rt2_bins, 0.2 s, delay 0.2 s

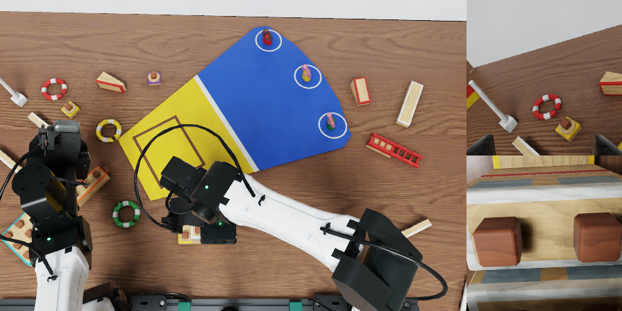R 179 46 81, 0 0 -100, 100 2 0, 63. L 325 354 195, 94 25 -23, 14 -90 -40, 48. Camera 15 40 893, 36 -3 -93, 0 -100 3

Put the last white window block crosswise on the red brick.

0 129 130 133 131 126 128 121 128 128 128 128 128 128 133
